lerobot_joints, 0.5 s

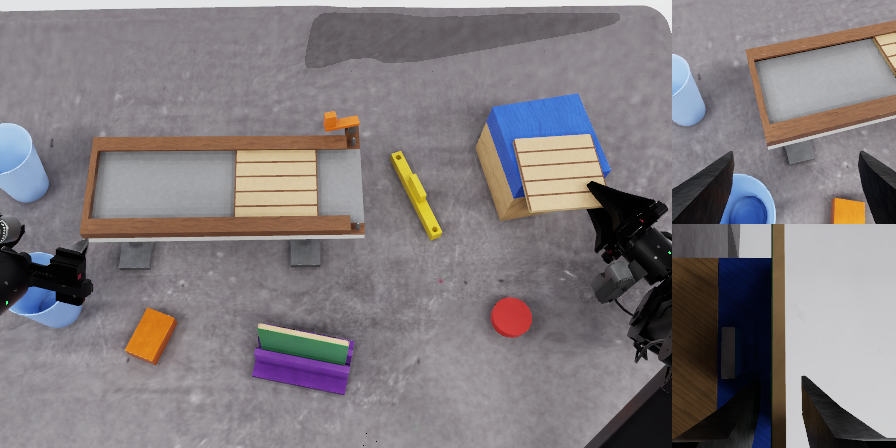R joints -38 118 43 79 -72 -86, 407 -428 119, 84 54 1, -1 0 100, 25. L joints -2 61 59 -40 9 9, 311 262 233, 73 -22 -64, -28 -96 0, 72. Camera -13 -14 928, 43 -6 -90, -6 -100 4
{"right_j1.pos": -37.6, "right_j2.pos": 118.0, "right_j3.pos": 43.5, "right_j4.pos": 79.4, "right_j5.pos": -71.8, "right_j6.pos": -85.6, "right_grip.pos": 28, "left_j1.pos": -2.4, "left_j2.pos": 60.5, "left_j3.pos": 59.0, "left_j4.pos": -39.6, "left_j5.pos": 8.9, "left_j6.pos": 8.6, "left_grip.pos": 82}

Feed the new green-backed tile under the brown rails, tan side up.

{"right_j1.pos": -37.7, "right_j2.pos": 118.2, "right_j3.pos": 43.4, "right_j4.pos": 79.4, "right_j5.pos": -70.9, "right_j6.pos": -85.7, "right_grip.pos": 27, "left_j1.pos": -2.4, "left_j2.pos": 60.5, "left_j3.pos": 59.0, "left_j4.pos": -39.6, "left_j5.pos": 8.9, "left_j6.pos": 8.6, "left_grip.pos": 82}
